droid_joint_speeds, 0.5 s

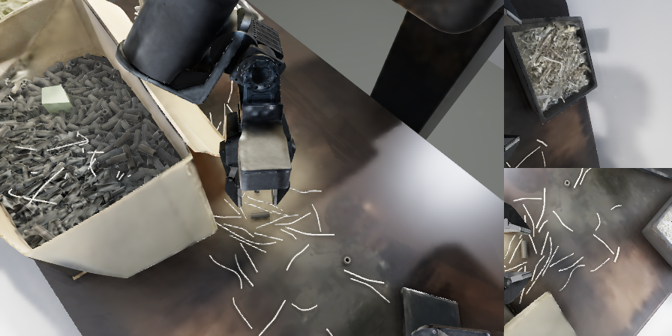R joints -34 -23 61 -108 -93 74 -58, 306 22 115, 23 27 -93, 78 -63 1, 44. L joints 31 11 21 -130 0 42 -34, 359 335 142, 79 -22 -58, -28 -96 -2, 107. Camera 458 180 620, -31 -34 -89, -75 67 0

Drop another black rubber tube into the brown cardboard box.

[-0.05, 0.13, 0.23, 0.38, 0.43, -0.07, 0.45, 0.58, 0.00, 0.00, 0.00, 0.00, 0.00, 0.00, 0.00, 0.00]
